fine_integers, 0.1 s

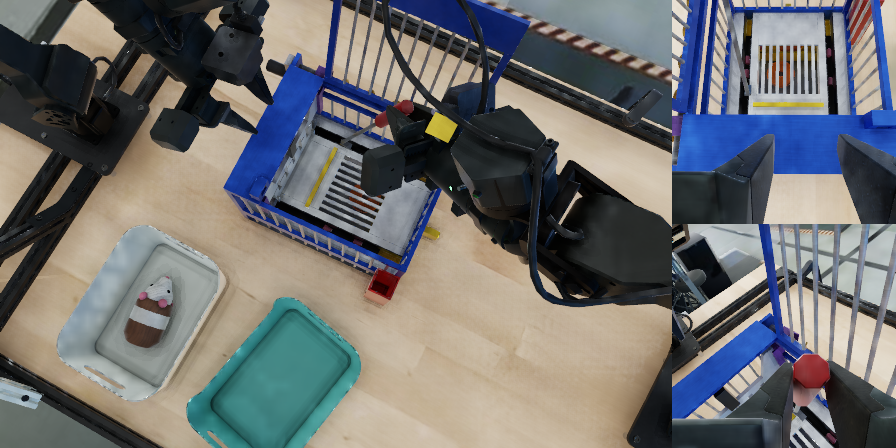R 123 43 226, 45 77 -45, 75 -60 -28, 15. L 60 187 213, 2 -55 -84, -100 -3 -1, 34. Camera -119 -3 732, 20 10 -97, 45 -89 0
12339,4257,22650,-20821,-7964,-10667,1464,5964,18699,21266,19239,-18676,5814,3397

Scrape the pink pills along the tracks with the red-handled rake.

12847,4369,22170,-20931,-7578,-10851,0,5971,18690,21259,19239,-18690,5811,3448
